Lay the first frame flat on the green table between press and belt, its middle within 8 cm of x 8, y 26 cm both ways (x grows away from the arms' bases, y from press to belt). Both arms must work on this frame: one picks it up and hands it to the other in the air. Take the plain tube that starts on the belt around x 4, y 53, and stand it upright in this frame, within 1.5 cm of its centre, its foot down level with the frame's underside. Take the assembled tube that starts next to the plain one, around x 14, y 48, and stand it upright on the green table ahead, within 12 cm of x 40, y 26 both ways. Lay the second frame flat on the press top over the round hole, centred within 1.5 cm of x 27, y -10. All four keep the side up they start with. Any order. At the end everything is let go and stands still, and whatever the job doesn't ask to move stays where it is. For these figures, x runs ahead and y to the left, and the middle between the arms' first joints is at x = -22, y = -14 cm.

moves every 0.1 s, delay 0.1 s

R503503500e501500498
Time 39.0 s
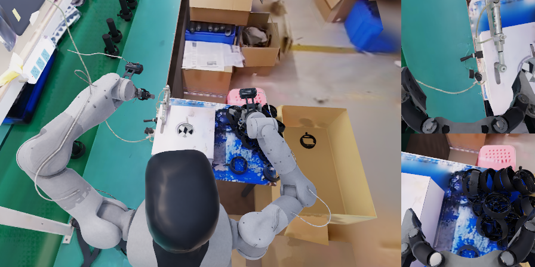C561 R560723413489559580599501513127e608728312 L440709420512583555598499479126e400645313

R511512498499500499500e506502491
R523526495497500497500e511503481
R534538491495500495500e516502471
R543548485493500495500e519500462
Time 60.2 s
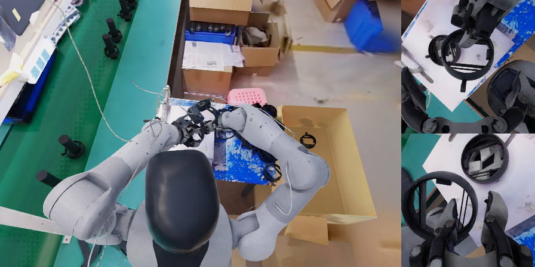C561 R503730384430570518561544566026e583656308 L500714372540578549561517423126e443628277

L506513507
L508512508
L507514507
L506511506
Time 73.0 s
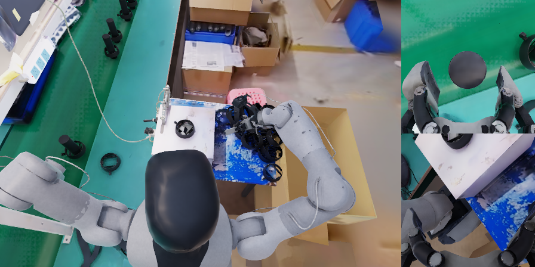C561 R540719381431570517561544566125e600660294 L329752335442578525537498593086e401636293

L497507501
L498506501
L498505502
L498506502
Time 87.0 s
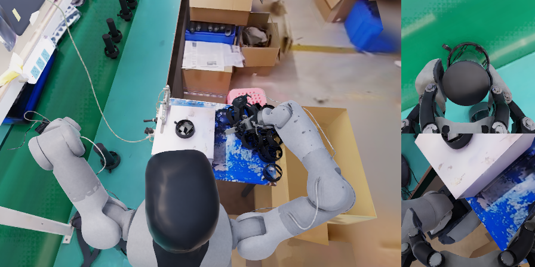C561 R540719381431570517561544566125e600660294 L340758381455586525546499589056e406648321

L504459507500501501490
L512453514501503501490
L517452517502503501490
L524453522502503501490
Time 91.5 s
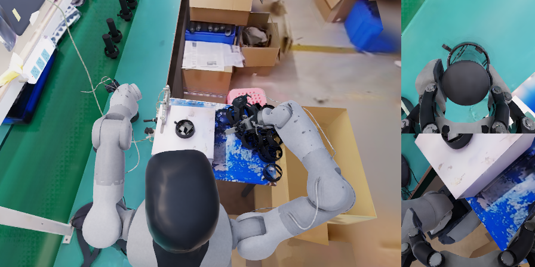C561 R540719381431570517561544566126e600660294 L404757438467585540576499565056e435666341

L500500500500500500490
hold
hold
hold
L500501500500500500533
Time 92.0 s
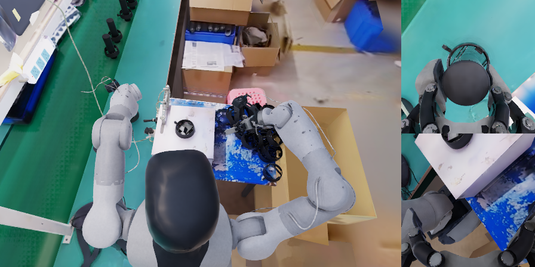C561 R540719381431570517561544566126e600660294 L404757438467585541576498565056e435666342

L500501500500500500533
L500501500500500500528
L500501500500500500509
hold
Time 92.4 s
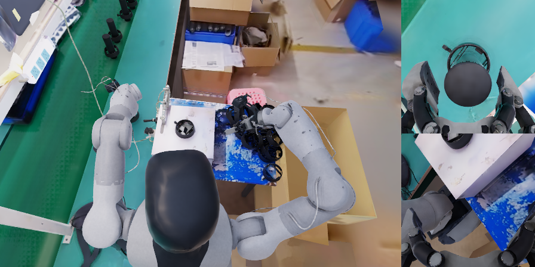C561 R540719381431570517561544566126e600660294 L404756438467585541576498565088e435666341

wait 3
L500490500
L500481500
L502466498
L504459495
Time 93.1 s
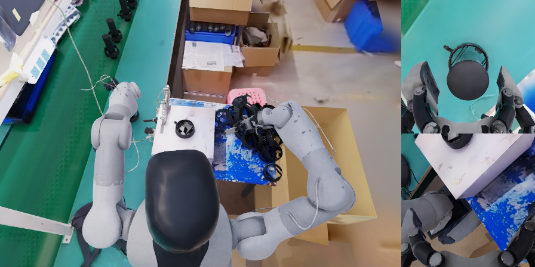C561 R540719381431570517561544566126e600660294 L404754438467585541576498565088e435665341

L508455489501500500539
L510457484500500500539
L511464482500500500528
L510471484500500501509
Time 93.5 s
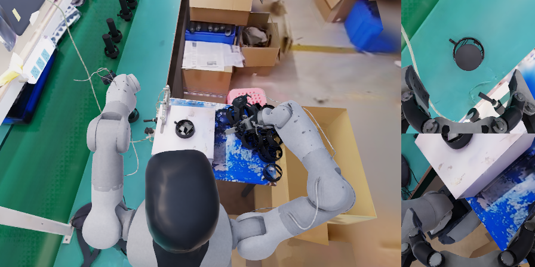C561 R540719381431570517561544566126e600660294 L407738434467585541576498565118e437655334

L506485490
L503495496
L501501498
hold
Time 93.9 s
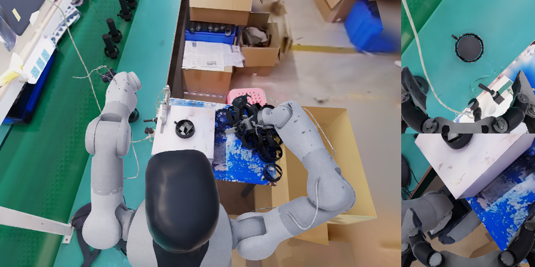C561 R540719381431570517561544566126e600660294 L410730431467585541576499565126e439650330

hold
hold
hold
hold
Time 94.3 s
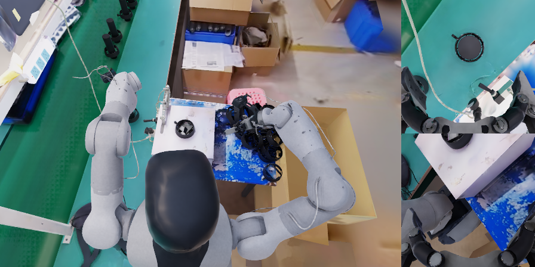C561 R540719381431570517561544566126e600660294 L410730431467585541576499565126e439650330

hold
hold
hold
hold
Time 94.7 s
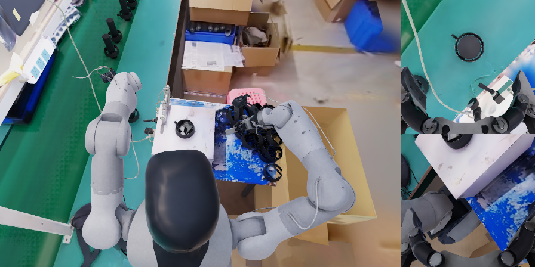C561 R540719381431570517561544566126e600660294 L410730431467585541576499565126e439650330

hold
hold
hold
hold
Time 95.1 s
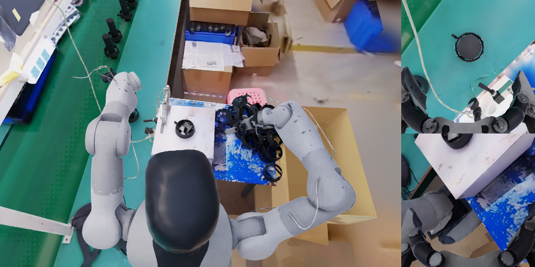C561 R540719381431570517561544566126e600660294 L410730431467585541576499565126e439650330

done
